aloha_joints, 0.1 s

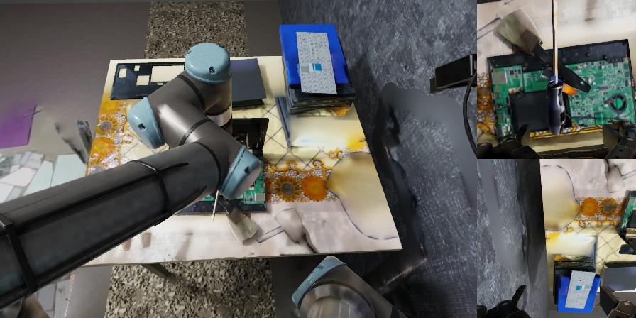R joints 44 -126 109 -95 -71 -42, 377 -374 420, 48 -3 -88, 1 100 -2, 87. L joints 43 -78 111 -123 -90 -39, 451 13 101, 0 0 -100, 14 99 0, 88. Camera 78 -6 753, 48 -5 -87, -6 -100 2
[0.754, -1.368, 1.932, -2.142, -1.574, -0.672, 1.00, 0.769, -2.193, 1.910, -1.667, -1.237, -0.735, 0.99]

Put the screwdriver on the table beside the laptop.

[0.735, -1.335, 1.927, -2.148, -1.579, -0.686, 1.00, 0.769, -2.193, 1.910, -1.667, -1.237, -0.735, 1.00]
